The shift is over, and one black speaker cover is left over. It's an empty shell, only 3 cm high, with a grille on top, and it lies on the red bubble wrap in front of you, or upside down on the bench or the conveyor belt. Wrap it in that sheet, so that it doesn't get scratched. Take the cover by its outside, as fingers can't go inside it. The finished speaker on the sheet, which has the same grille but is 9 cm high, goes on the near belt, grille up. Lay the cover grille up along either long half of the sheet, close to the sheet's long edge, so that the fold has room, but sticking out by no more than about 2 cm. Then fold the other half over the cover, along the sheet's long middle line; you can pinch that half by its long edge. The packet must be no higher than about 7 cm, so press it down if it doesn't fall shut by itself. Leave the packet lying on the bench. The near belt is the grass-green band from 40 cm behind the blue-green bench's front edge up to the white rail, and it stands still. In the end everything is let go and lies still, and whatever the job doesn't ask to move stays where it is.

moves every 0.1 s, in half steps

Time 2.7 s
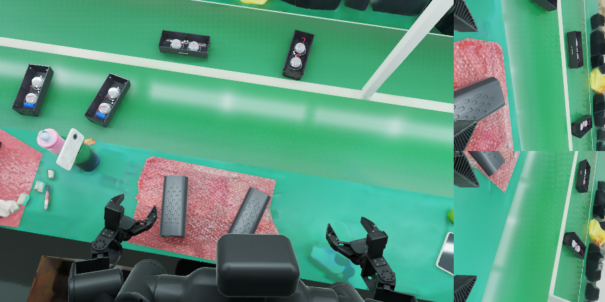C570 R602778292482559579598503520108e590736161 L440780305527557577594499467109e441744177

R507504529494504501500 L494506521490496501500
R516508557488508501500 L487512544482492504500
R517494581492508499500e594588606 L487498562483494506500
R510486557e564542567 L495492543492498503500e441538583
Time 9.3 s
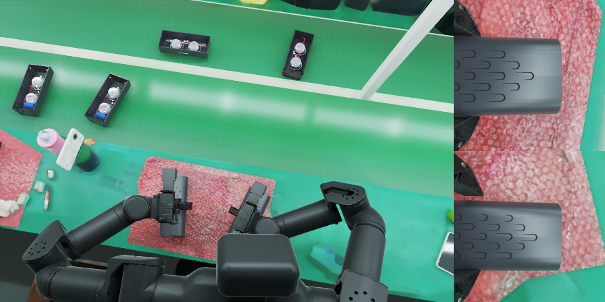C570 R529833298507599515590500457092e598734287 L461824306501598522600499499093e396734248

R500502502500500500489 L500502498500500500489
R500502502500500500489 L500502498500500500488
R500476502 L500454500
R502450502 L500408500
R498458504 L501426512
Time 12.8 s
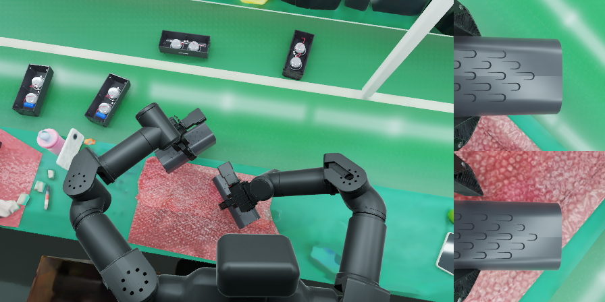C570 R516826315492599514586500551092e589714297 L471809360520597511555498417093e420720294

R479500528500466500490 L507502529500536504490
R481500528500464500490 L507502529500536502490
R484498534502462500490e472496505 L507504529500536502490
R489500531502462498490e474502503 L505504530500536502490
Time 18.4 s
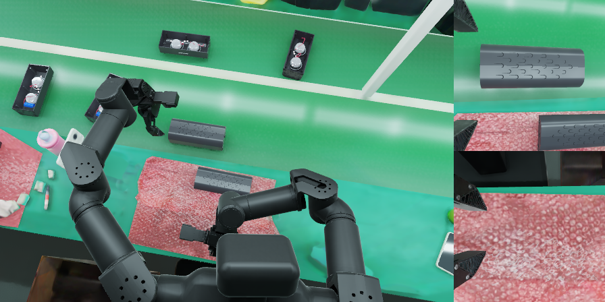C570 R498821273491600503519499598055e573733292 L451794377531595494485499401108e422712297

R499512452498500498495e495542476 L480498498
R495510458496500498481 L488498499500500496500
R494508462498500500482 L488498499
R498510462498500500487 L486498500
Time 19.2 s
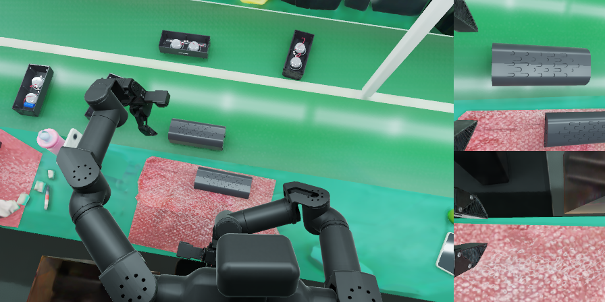C570 R496824261492600502519500598035e571742287 L446793377534594494485499401108e422714297

R499504488 L496500500
R501504488 L498500498
R502506486 L498498498
R500506484 L496498498
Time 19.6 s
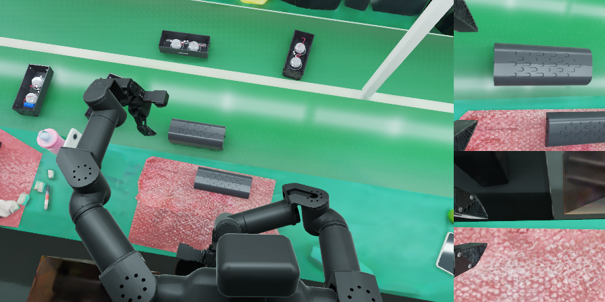C570 R496824259492600502520500598035e571743286 L446793377534594494485499401108e422714297

R501504488
R501502492
R502504496
R502504496
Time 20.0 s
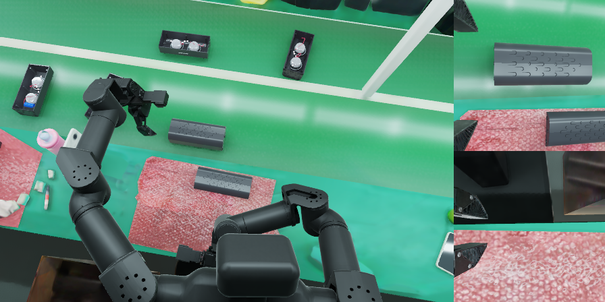C570 R496824258492600502519500598035e571744286 L445793377534594494485499401108e421714297

R502504496
hold
hold
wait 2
R500508500
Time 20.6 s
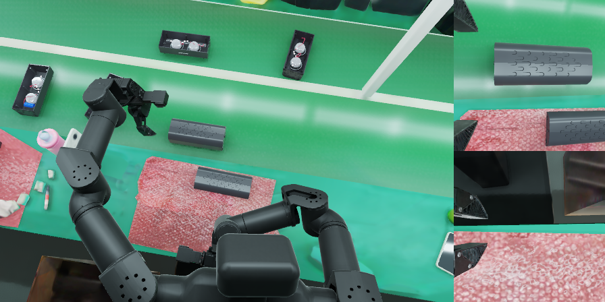C570 R496825258492600502519500598035e571744286 L445793377534594494485499401108e421714297

R500514500
R502514500
R502512500
R502510500500498498500
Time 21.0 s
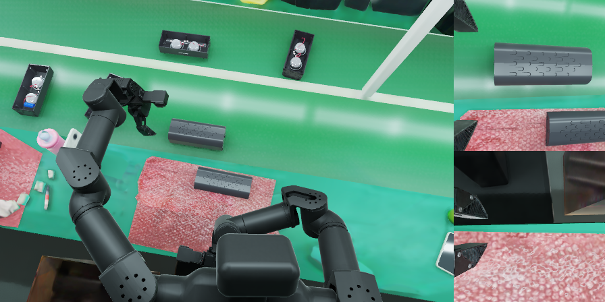C570 R496828258492600502519500598035e570745285 L445793377534594494485499401108e421714297

R502510500
R500512500e501516488
R502508500e502518486
R500502498500502500465
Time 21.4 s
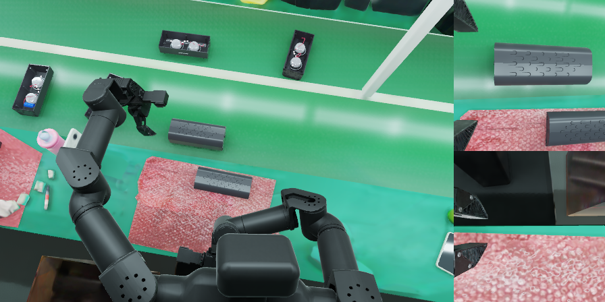C570 R496829257493600501518500598030e570747283 L445793377534594494485499401108e421714297

R498500502500502500465
R500500502500500500475
R500498502500500500492
R500498502500500500492
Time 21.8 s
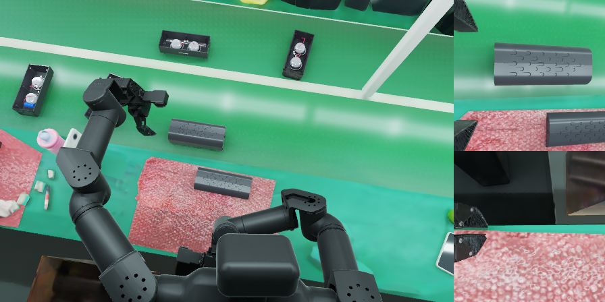C570 R496829257493600502519500598009e570747283 L445793377534594494485499401108e421714297

R500498502500500500492
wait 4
R501458506
R501416510498500500491
R499398524496500502491
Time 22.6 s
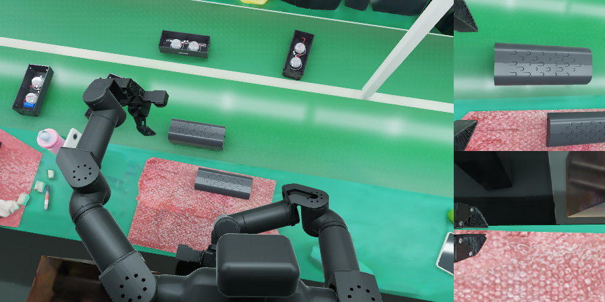C570 R497819258493600499519502598009e571742287 L445793377534594494485499401108e421714297

R502400536
R504404550e510404553
R506410556500500502491e514394551
R510416571
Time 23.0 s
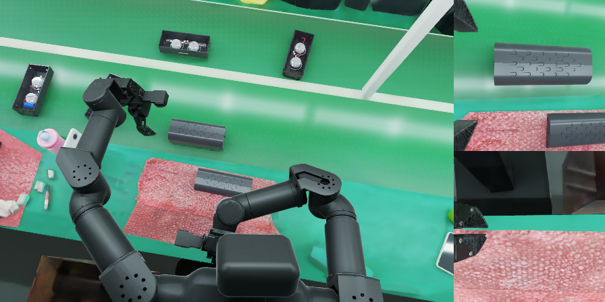C570 R498800267493600497519504598009e573725296 L445793377534594494485499401108e421714297

R511422577500500502491
R511434583
R512442587498502502491
R511458581e513446511
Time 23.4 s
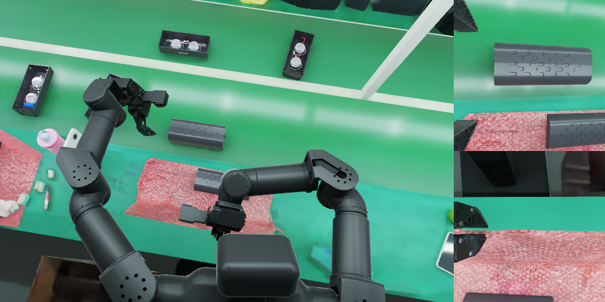C570 R501788282492600495518507598009e577714299 L445793377534594494485499401108e421714297

R509470578e509454507
R510476567500502500491
R509484565
R510492571
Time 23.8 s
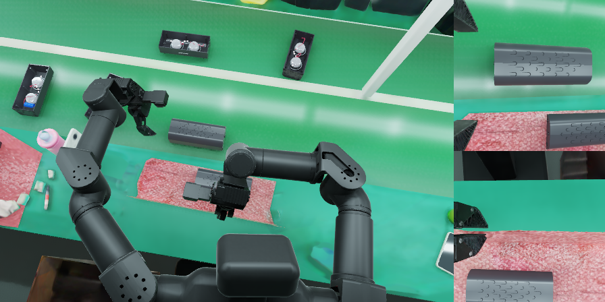C570 R504783296492600495518507598009e578708300 L445793377534594494485499401108e421714297

R509498561e498492500
R506506556496502502491e502466504
R510506569
R513506567500500500491
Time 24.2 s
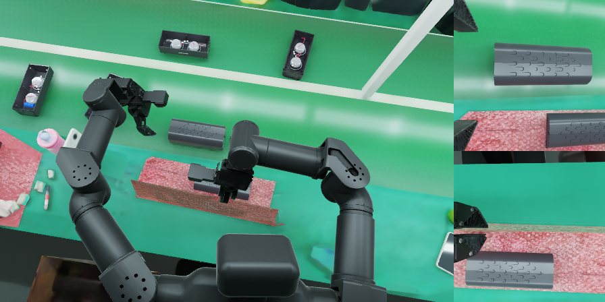C570 R505785309491599493519509598009e578705300 L445793377534594494485499401108e421714297

R510516557e500484502
R511524561498500500491e500484502
R512526553
R514534553
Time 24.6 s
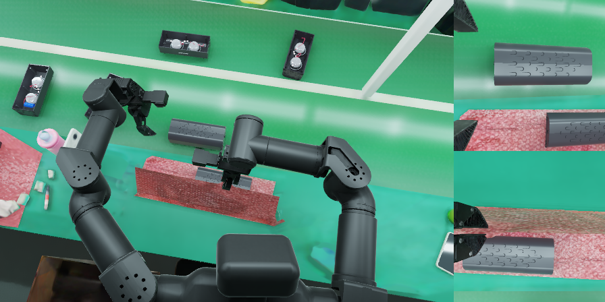C570 R507789320490599491518511598009e578702300 L445793377534594494485499401108e421714297

R514544555498502498491
R514544551e484480502
R513550547e482490500
R515552547500500498491
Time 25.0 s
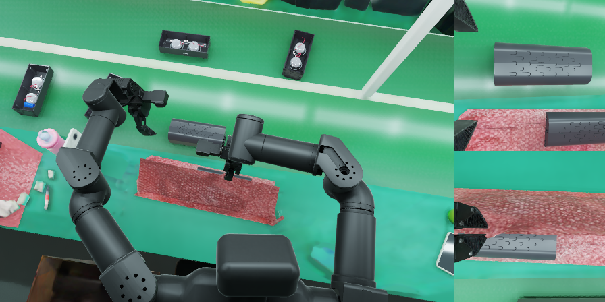C570 R509798330490599490519512597009e575701301 L445793377534594494485499401108e421714297

R514554539
R510536521
R508532513
R504534514
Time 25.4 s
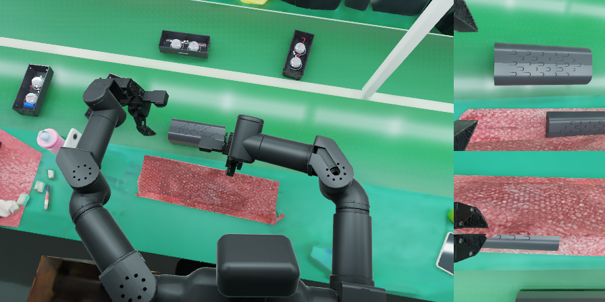C570 R510805336490599490519512597009e573704300 L445793377534594494485499401108e421714297

R505536509498500498491
R503528506e494532497
R503524506e498532496
R498522498
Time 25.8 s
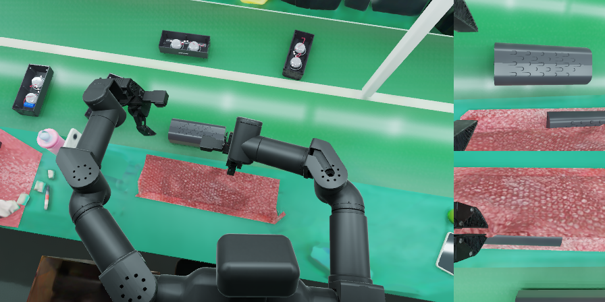C570 R511810338491599489519512597009e571708300 L445793377534594494485499401108e421714297

R500516502
R500514502
R500514502
R500514502498498500491
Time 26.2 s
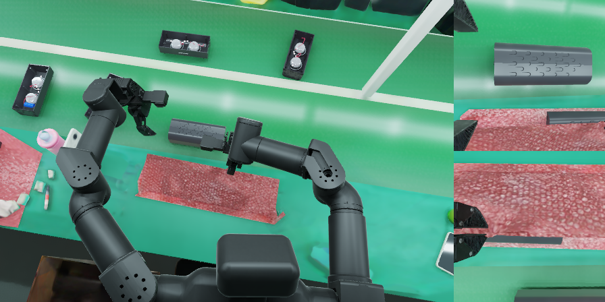C570 R511812339490599489519513597009e571710300 L445793377534594494485499401108e421714297

R500514502e500520496
R502510500e502520498
R497506492
R498502496
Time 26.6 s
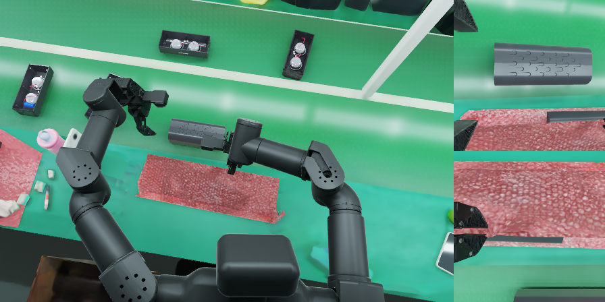C570 R511813339491599489519513597009e571712299 L445793377534594494485499401108e421714297

R498502496
R498502496
R498502496
R500502496
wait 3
R500500500500500500521
R500500500500500500521
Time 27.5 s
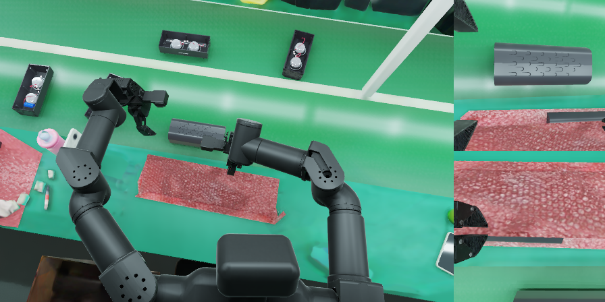C570 R511813339491599488518514597017e571712299 L445793377534594494485499401108e421714297

R500500500500500500518
R500500502500500500507
hold
hold
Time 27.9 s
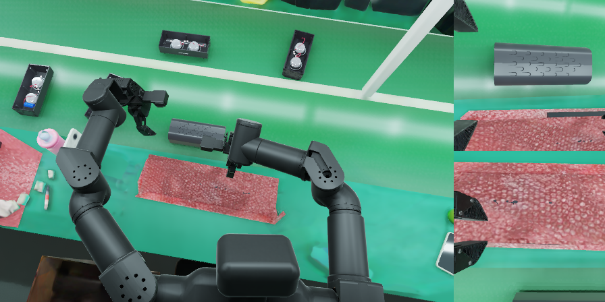C570 R511813338490599488518514597029e571712299 L445793377534594494485499401108e421714297

hold
hold
R503460510500502500527
R504420518500500500527
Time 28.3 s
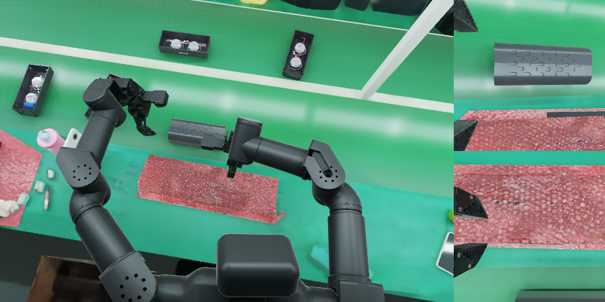C570 R511809339491599487519515597042e571710300 L445793377534594494485499401108e421714297

R501394528502500502540
R501394526502500502533
R503396524502500500540e506448501
R503396524502500500536e504450500
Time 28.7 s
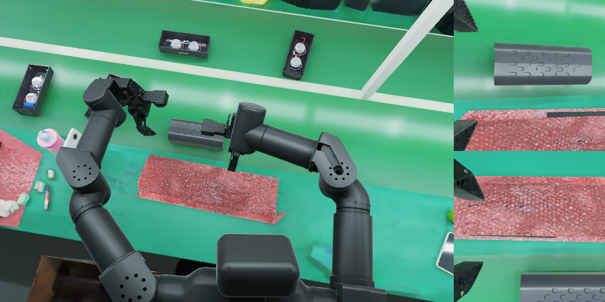C570 R512789343491599487519515597089e572699301 L445793377534594494485499401108e421714297

R498438514502500502525
R499476510502500502512
hold
hold
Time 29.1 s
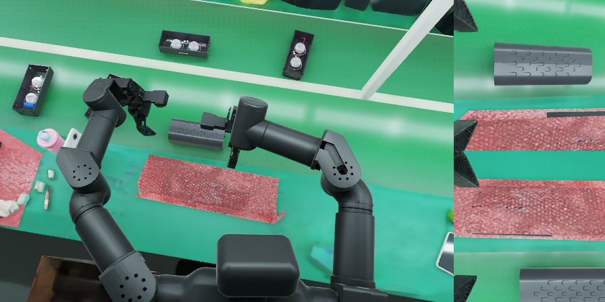C570 R512783345490599488519514597108e573695301 L445793377534594494485499401108e421714297

hold
hold
hold
hold
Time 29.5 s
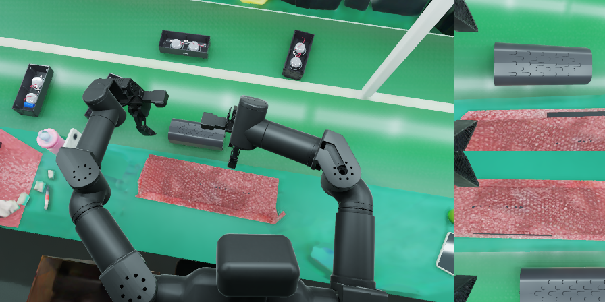C570 R512783345490599488519514597108e573695301 L445793377534594494485499401108e421714297

hold
hold
hold
hold
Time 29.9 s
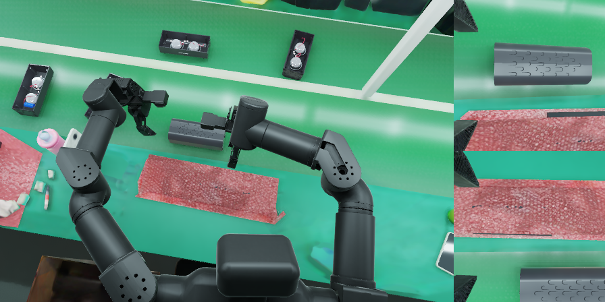C570 R512783345490599488519514597108e573695301 L445793377534594494485499401108e421714297

hold
hold
hold
hold
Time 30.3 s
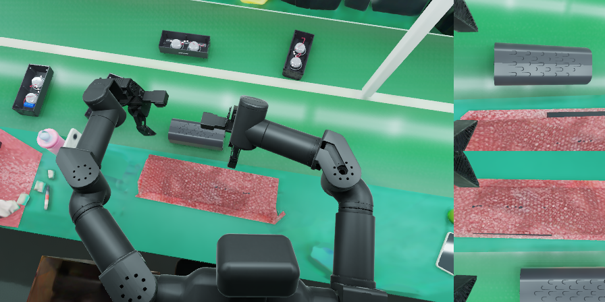C570 R512783345490599488519514597108e573695301 L445793377534594494485499401108e421714297

done
